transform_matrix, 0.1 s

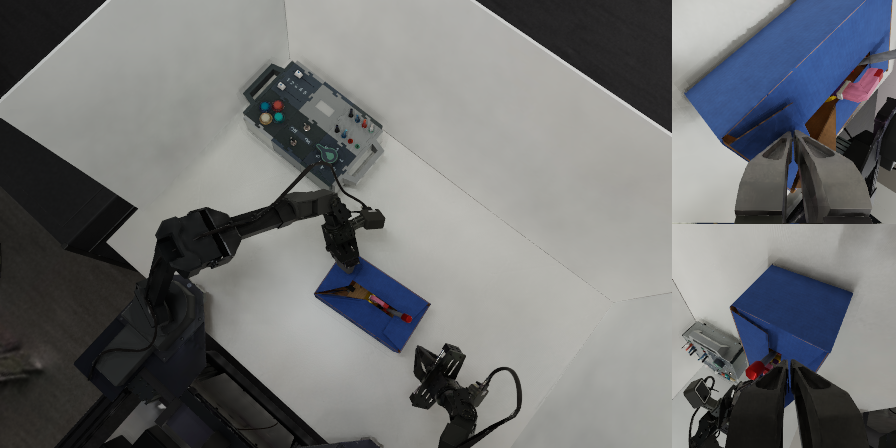R 296 -214 169, 31 55 -77, -88 -14 -46, 0. L 340 27 129, -31 -56 -77, -36 -68 64, 0. Camera 205 -39 1269, 17 13 -98, 64 -77 1
right matrix: 0.360 -0.879 0.313 0.296 -0.820 -0.138 0.555 -0.214 -0.444 -0.456 -0.771 0.169; gripper: 0.000
left matrix: 0.882 -0.357 -0.308 0.340 -0.471 -0.677 -0.565 0.027 -0.006 0.643 -0.766 0.129; gripper: 0.000

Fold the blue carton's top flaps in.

right matrix: 0.360 -0.879 0.311 0.296 -0.820 -0.139 0.555 -0.214 -0.445 -0.455 -0.771 0.169
left matrix: 0.876 -0.372 -0.309 0.338 -0.483 -0.672 -0.561 0.025 0.001 0.641 -0.768 0.132
